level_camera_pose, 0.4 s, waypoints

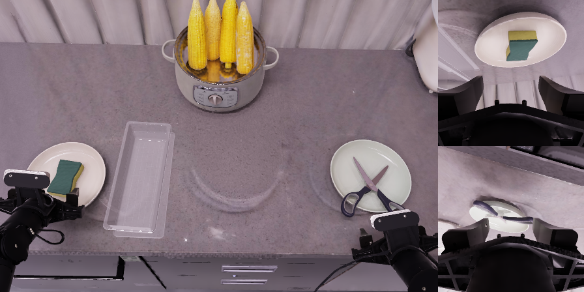R 351 762 222, 6 74 67, -97 21 -14, 72. L -346 737 298, -3 67 74, -99 -11 6, 82. Camera 856, 1 87 49, 100 -1 0
R588690305506574567403521486072 L413684325497567574401489506082

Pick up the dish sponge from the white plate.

R599692317482578560406503467064 L409693339507580559401497515081
